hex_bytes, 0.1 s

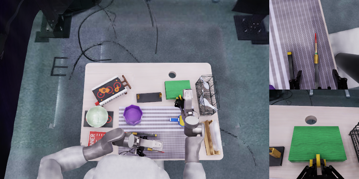R 276 1230 401, -4 64 76, 100 0 4, 8. L 66 1210 122, 41 91 -8, -18 0 -98, 70. Camera 1281, 1 94 35, 100 -1 0

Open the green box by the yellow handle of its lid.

8668007C9803731807FFF800800800800800800000
